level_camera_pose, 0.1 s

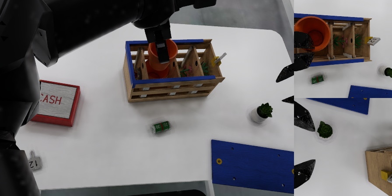R 544 633 381, -40 92 -2, -4 0 100, 67. L 145 554 405, 36 93 -2, 11 -6 -99, 6. Camera 735, 15 88 45, 98 -17 0
R636658345460592498496500600067 L536639351536593498511494401006

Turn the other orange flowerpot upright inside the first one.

R636657339460591498495500600066 L536644351536593498511494401000
